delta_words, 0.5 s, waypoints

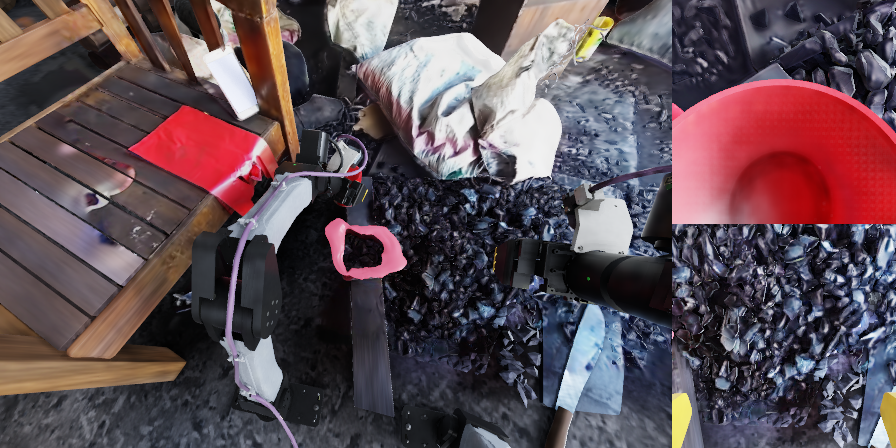R 278 381 125, 8 88 46, 98 0 -18, 93. L -8 568 422, 47 75 46, 77 -9 -64, 76. Camera 700, -6 88 47, 100 7 0

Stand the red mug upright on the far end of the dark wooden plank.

L right 32 down 6 away 14 tipaway 7 cw 7 tipright 4 close 7
